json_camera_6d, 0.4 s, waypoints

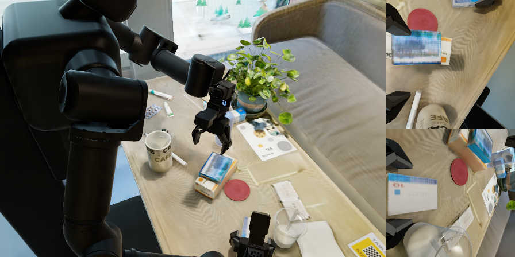R 176 324 917, 19 -5 98, 97 18 -18, 85. L 53 71 1045, -17 89 43, -88 -34 35, 91. Camera 899, 0 -72 -70
{"right": {"position": [0.176, 0.324, 0.917], "rotation": [0.165, -0.983, -0.084, 0.967, 0.178, -0.181], "gripper": 0.085}, "left": {"position": [0.053, 0.071, 1.045], "rotation": [-0.451, 0.315, -0.835, -0.875, -0.338, 0.346], "gripper": 0.091}}

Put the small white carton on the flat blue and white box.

{"right": {"position": [0.178, 0.325, 0.927], "rotation": [0.168, -0.982, -0.084, 0.966, 0.181, -0.184], "gripper": 0.067}, "left": {"position": [-0.019, 0.000, 1.133], "rotation": [-0.476, 0.261, -0.840, -0.851, -0.375, 0.366], "gripper": 0.071}}
